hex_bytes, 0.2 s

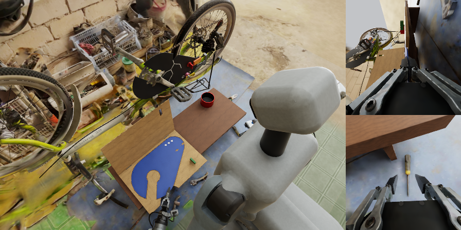R 475 1353 729, -22 87 45, 90 0 44, 49. L -24 1286 337, 22 0 98, 0 100 -1, 3. Camera 1436, 0 84 55, 100 0 0

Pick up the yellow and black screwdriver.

7F181B8477F97F7822820800800800800800800FFF
